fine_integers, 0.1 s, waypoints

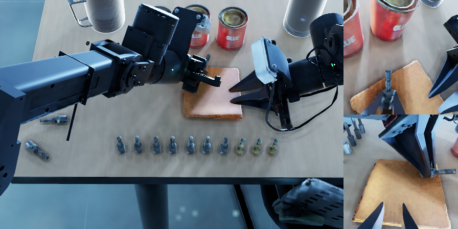R 454 -110 14, -5 91 -42, 100 6 1, 20. L 494 -42 24, 47 -56 -68, -55 -79 28, 12. Camera -6 -11 698, 52 2 -86, 3 -100 0
45408,-11021,1428,-14611,-15639,-9466,1985,49436,-4240,2401,24403,-6119,8809,1172

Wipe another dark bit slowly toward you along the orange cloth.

45539,-11308,755,-15052,-15914,-9042,1994,45786,-3983,1739,24583,-5914,8766,0
